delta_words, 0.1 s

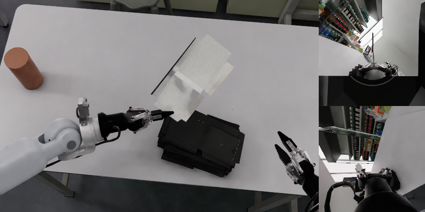R 305 924 266, -44 21 87, 17 97 -15, 78. L 31 932 345, 98 1 19, 14 -74 -66, 1. Camera 1117, 0 93 36, 100 0 0

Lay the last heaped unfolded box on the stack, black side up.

R right 1 up 1 tipaway 0 open 1 L left 5 up 2 tipaway 9 tipleft 2 close 1
